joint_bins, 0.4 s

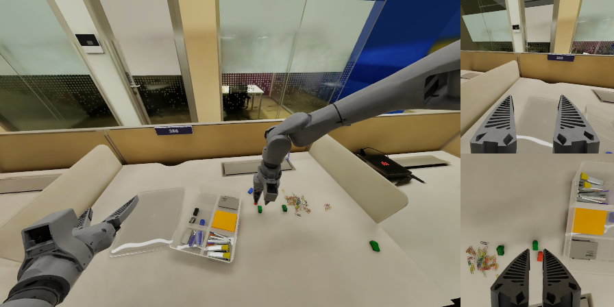R joints 66 -38 -138 -120 -3 9 53, 390 -119 81, 0 0 -100, 11 99 0, 35. L joints 146 4 -26 -168 -34 5 18, 285 411 234, 86 32 -39, 35 -94 0, 119. Base. Camera 56 27 631, 78 0 -62, 0 -100 0

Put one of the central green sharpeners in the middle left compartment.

126 127 126 130 124 130 126 77 128 128 128 128 128 128 128 253 128 128 128
